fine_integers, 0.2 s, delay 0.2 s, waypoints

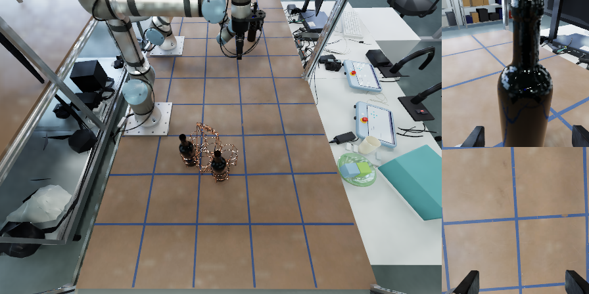R 520 -234 339, 4 -2 -100, -6 -100 2, 88. L 649 410 131, 45 78 -43, 87 -50 0, 88. Camera 441 -1060 896, -1 49 -87, 100 0 -1
52039,-23375,33922,31159,-902,666,8779,64949,41011,13095,-19722,-11439,-12450,8820

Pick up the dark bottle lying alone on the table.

52040,-23374,33924,31159,-901,667,8779,66005,42812,12047,-19677,-11427,-12443,8820
